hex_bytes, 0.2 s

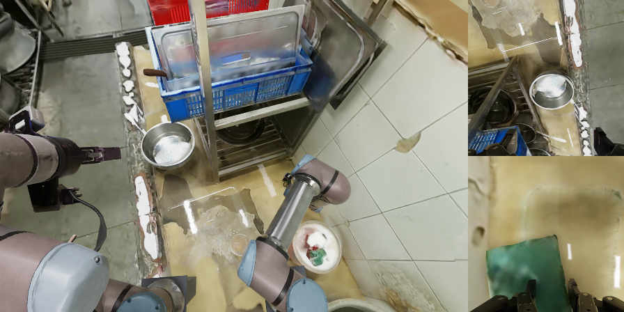R 484 1410 454, 16 99 5, -93 17 -33, 41. L -316 456 225, -6 87 49, -99 -1 -10, 88. Camera 1427, 3 89 45, 100 -3 0

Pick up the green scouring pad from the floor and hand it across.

8067EA80380080080086E800800800800800800000
